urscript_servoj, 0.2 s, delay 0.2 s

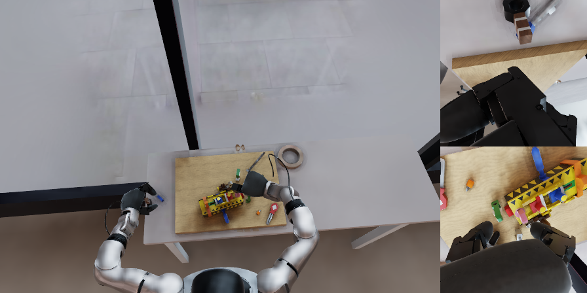R joints -67 -54 78 35 -30 -42 -28, 349 -103 130, 15 22 -97, 15 96 24, 53, tips -14 44 129, -15 106 126, -47 34 57. L joints -58 83 -90 10 -42 -6 22, 335 239 125, 20 -72 -67, 98 8 20, 31, tips 25 58 120, 29 97 126, 51 33 44. Camera -41 -21 1173, 49 0 -87, -3 -100 -2
servoj([-1.1772, -0.9465, 1.3535, 0.6079, -0.5320, -0.7398, -0.4865]) # right
rq_move(113) # right
set_thumb([-0.014, 0.044, 0.129]) # right
set_index([-0.015, 0.106, 0.126]) # right
set_middle([-0.047, 0.034, 0.057]) # right
servoj([-1.0100, 1.4466, -1.5728, 0.1816, -0.7364, -0.1070, 0.3773]) # left
rq_move(173) # left
set_thumb([0.025, 0.058, 0.120]) # left
set_index([0.029, 0.097, 0.126]) # left
set_middle([0.051, 0.033, 0.044]) # left

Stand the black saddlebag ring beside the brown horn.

servoj([-1.0140, -1.0877, 1.2880, 0.4334, -0.2403, -0.5997, -0.4303]) # right
rq_move(94) # right
servoj([-1.1198, 1.2708, -1.6230, 0.5008, -0.6265, 0.0809, 0.1366]) # left
rq_move(182) # left
set_thumb([0.026, 0.058, 0.120]) # left
set_index([0.030, 0.098, 0.126]) # left
